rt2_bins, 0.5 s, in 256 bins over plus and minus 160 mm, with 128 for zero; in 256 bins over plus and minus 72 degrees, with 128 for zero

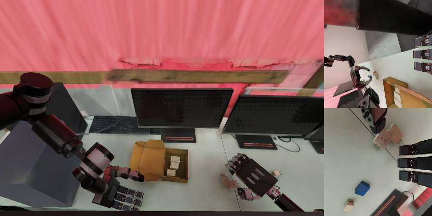R 304 -378 67, 5 -25 -97, -99 7 -7, 65, tips -113 -57 136, -124 -130 137, -99 -149 137, -75 -169 130. L 247 99 156, -12 -99 1, -54 6 -84, 114, tips -111 42 144, -162 175 129, -136 197 129, -109 215 122. Base. Camera 43 -1 882, 69 1 -73, 0 -100 0

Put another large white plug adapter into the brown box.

0 124 127 98 128 127 124 112 128 128 128 128 128 128 128 128 128 128 128 128 128 128 128 128 128 128 0 128 128 128 128 128 128 128 128 128 128 128 128 128 128 128
